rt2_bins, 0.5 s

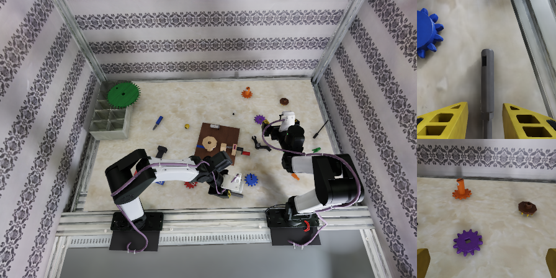R 385 -285 125, 96 6 -27, 6 -100 1, 93. L 109 -60 38, -15 -54 -83, -96 28 -1, 27. Camera -177 22 957, 50 0 -87, -2 -100 -1

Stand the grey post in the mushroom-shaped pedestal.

0 128 128 128 128 128 128 0 126 124 119 130 128 127 179
